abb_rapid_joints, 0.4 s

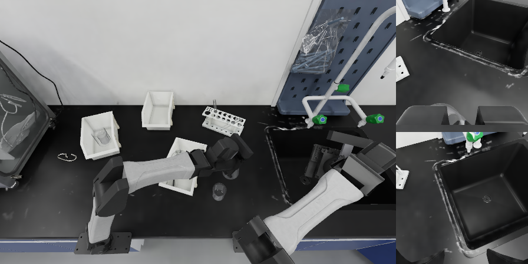R joints -60 59 72 -66 -27 -30, 160 -457 247, 66 -25 -71, -35 -94 0, 62. L joints -65 118 96 -14 -2 0, 244 -218 133, 37 -72 -58, -89 -45 -1, 6. Camera -112 -64 812, 62 0 -78, -1 -100 0
T_ROB_R: MoveAbsJ [-60.0,58.8,72.5,-65.9,-26.6,-30.5], vmax, fine, tool0;
T_ROB_R: g_MoveTo 62.3;
T_ROB_L: MoveAbsJ [-65.2,117.9,96.1,-13.6,-1.9,-0.4], vmax, fine, tool0;
T_ROB_L: g_MoveTo 6.3;

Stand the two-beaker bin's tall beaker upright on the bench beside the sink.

T_ROB_R: g_MoveTo 62.0;
T_ROB_L: MoveAbsJ [-66.5,119.4,90.4,-2.7,-3.5,-1.8], vmax, fine, tool0;
T_ROB_L: g_MoveTo 0.0;
